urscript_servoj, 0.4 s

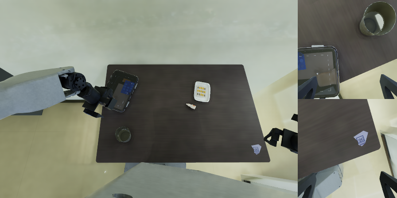R joints 59 -65 -29 127 -122 -47 -59, 279 -448 205, 9 -2 -100, -25 -97 0, 89. L joints 42 81 -78 -121 4 16 55, 338 285 194, -9 -31 -95, -96 28 0, 88. Torso joints -186. Base. Head 8 69. Camera 153 67 826, 37 5 -93, 13 -99 0
servoj([1.0283, -1.1277, -0.5084, 2.2216, -2.1368, -0.8147, -1.0371]) # right
rq_move(3) # right
servoj([0.7411, 1.4116, -1.3591, -2.1108, 0.0734, 0.2745, 0.9637]) # left
rq_move(7) # left
set_torso([-0.186])
set_base([0.000, 0.000, 0.0000])
set_head([0.1361, 1.1972])

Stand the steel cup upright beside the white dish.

servoj([0.7148, 1.4022, -1.3913, -2.2167, -0.0070, 0.4265, 0.9239]) # left
rq_move(1) # left
set_base([0.000, 0.000, -0.0001])
